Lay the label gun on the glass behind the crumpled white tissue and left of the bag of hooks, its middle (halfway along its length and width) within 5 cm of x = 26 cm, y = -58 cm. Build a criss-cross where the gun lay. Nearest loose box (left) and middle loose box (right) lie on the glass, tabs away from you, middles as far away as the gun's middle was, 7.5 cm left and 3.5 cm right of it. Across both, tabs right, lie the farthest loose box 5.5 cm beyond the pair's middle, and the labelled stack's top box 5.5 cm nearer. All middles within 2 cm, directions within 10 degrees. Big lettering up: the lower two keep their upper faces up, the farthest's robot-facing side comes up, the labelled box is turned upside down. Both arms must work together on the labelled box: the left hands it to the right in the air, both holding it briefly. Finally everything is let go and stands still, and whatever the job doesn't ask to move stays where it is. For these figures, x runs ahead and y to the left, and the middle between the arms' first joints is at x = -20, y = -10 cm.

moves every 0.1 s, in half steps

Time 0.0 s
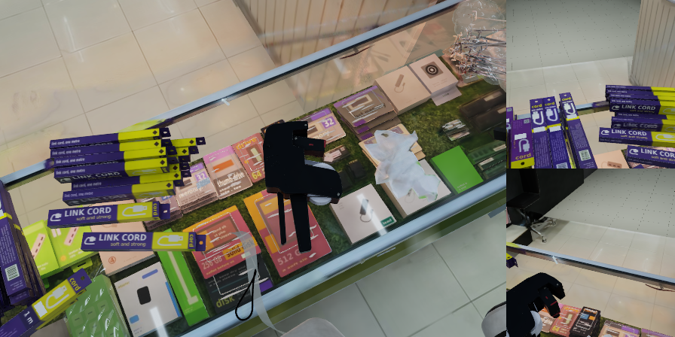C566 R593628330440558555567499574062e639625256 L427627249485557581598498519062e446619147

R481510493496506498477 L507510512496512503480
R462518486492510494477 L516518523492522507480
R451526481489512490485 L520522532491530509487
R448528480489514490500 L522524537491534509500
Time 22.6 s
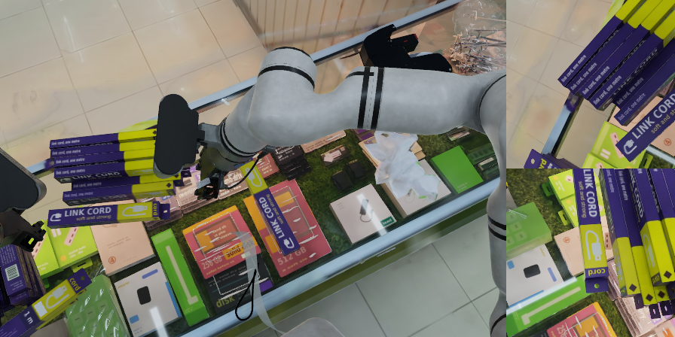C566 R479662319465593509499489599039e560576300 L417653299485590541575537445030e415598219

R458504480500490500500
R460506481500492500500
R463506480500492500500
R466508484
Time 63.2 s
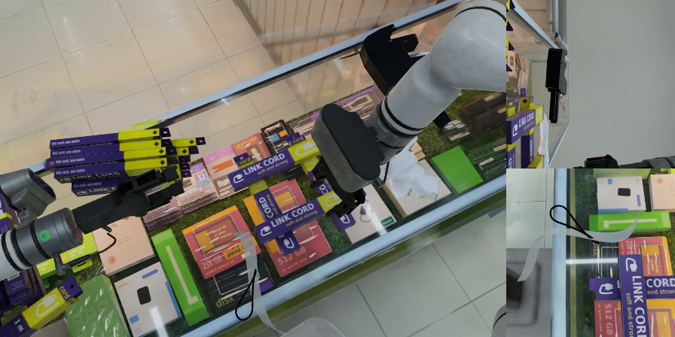C566 R530657309472595487456500590047e598570292 L476638309590500544500400500049e419641223

hold
hold
hold
hold
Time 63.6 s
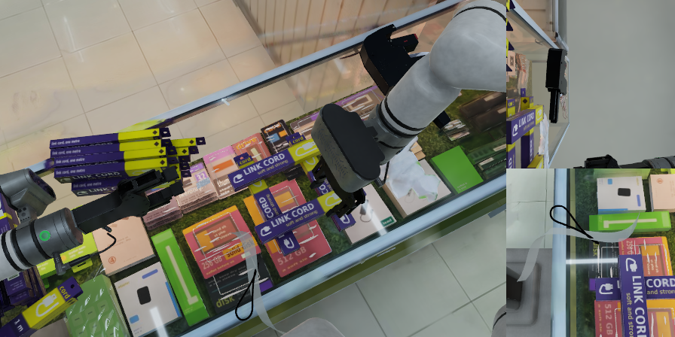C566 R530657309472595487456500590047e598570292 L476638309590500544500400500049e419641223

done
